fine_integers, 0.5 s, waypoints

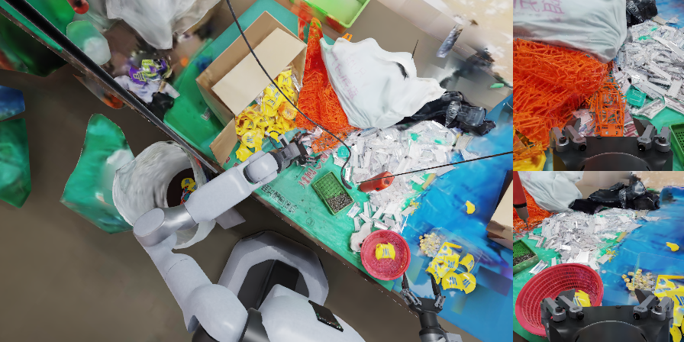R 288 -324 134, 77 23 -60, 26 -96 -3, 90. L 564 143 65, 60 -48 -64, -63 -78 -1, 80. Camera 276 249 1256, 9 4 -99, 41 -91 0
28803,-32410,13366,-26648,-3369,-13215,8980,56401,14310,6497,24693,-8729,11588,7996

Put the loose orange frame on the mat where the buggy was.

28803,-32410,13366,-26648,-3369,-13215,8980,59940,11255,2436,24641,-8719,11524,7990
